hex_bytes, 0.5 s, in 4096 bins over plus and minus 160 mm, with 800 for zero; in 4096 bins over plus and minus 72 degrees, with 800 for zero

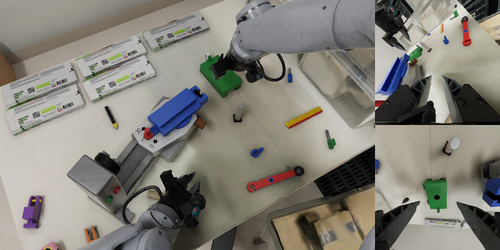R 116 709 535, -15 94 30, -87 2 -48, 81. L 14 749 239, 40 54 74, 44 60 -67, 22. Camera 809, 0 89 46, 100 0 0

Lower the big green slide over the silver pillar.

75D7CA8E37C585E7AA000800800800800800800B88
